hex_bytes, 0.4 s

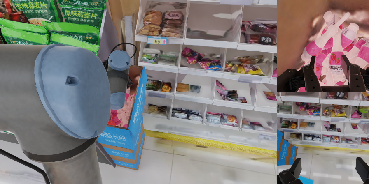R 371 324 253, 4 87 49, 99 1 -11, 88. L -154 773 499, -20 96 21, 94 13 32, 44. Camera 900, -5 84 54, 100 6 0

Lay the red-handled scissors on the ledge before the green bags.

80080080080080080000047767E7A79CE5FC2E97F5
